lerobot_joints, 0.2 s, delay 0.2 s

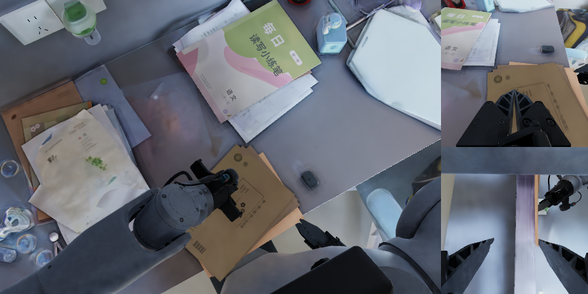R joints 44 77 -106 -54 -89 2 -84, 56 -158 -36, 95 32 0, 0 1 100, 76. L joints 48 -45 5 -119 -42 37 3, 214 -60 37, 11 -61 -79, -98 -17 0, 0. Camera 133 17 837, 20 -11 -97, -47 -88 0
{"right_j1.pos": 43.7, "right_j2.pos": 77.0, "right_j3.pos": -105.5, "right_j4.pos": -53.8, "right_j5.pos": -89.2, "right_j6.pos": 2.4, "right_j7.pos": -84.2, "right_grip.pos": 92, "left_j1.pos": 48.2, "left_j2.pos": -45.4, "left_j3.pos": 4.8, "left_j4.pos": -118.8, "left_j5.pos": -42.3, "left_j6.pos": 37.3, "left_j7.pos": 3.0, "left_grip.pos": 0}

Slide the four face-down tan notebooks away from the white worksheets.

{"right_j1.pos": 43.4, "right_j2.pos": 77.2, "right_j3.pos": -105.8, "right_j4.pos": -51.7, "right_j5.pos": -89.1, "right_j6.pos": 2.4, "right_j7.pos": -85.1, "right_grip.pos": 89, "left_j1.pos": 48.2, "left_j2.pos": -45.4, "left_j3.pos": 4.8, "left_j4.pos": -118.8, "left_j5.pos": -42.3, "left_j6.pos": 37.3, "left_j7.pos": 3.0, "left_grip.pos": 0}
